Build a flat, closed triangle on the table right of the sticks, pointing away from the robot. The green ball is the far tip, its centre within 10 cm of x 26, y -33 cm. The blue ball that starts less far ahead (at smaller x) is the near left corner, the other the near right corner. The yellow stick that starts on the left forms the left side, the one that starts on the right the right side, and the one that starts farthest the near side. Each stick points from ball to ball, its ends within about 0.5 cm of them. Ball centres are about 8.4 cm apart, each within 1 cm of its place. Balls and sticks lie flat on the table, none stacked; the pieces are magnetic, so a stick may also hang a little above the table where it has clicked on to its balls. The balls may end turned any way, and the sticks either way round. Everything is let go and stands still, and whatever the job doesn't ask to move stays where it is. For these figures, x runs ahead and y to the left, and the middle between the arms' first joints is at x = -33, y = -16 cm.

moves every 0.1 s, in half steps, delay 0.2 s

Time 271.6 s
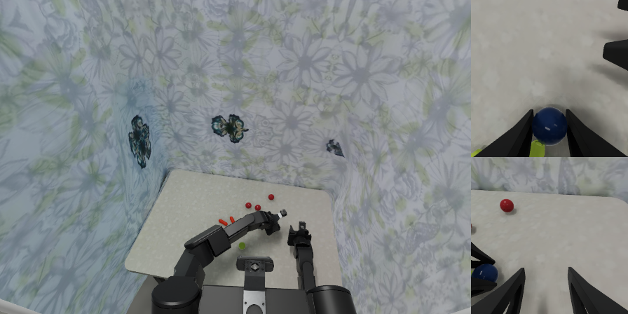C547 R577775389504539592600500495044e582769268 L557787394557580520532500405033e460740351

L485510503
L486510505
L486510505
L486510505
L486510505498498503524
L486510505498498503524
L494502505500498500516
L500500500500500500500
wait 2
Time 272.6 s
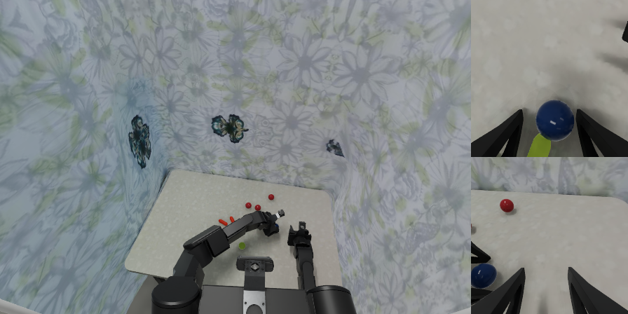C547 R577775389504539592600500495044e582769268 L555790395555581520534500406055e459740350

hold
R500500500500500500496 L498496499
L498492499
L495482496
L492472497
L485454493
L483436489502500494500
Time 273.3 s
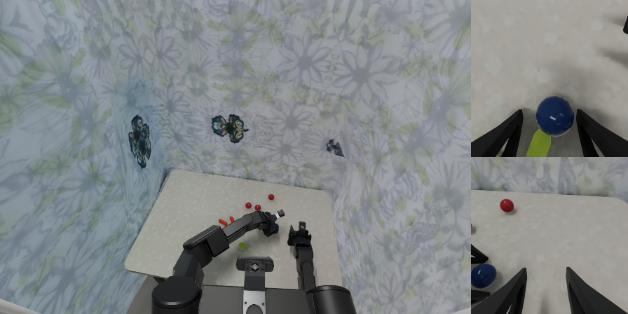C547 R577775389504539592600500495040e582769268 L553790394553582519534500406056e457740350

R487494513497498500500 L466416489506488489495
R475488526493496500500 L452396493508476483495
R450468552487492500500 L426402498509470482500
R435458568483488499500 L404418507512464481500
R417448585479484501500 L391428517514460485500
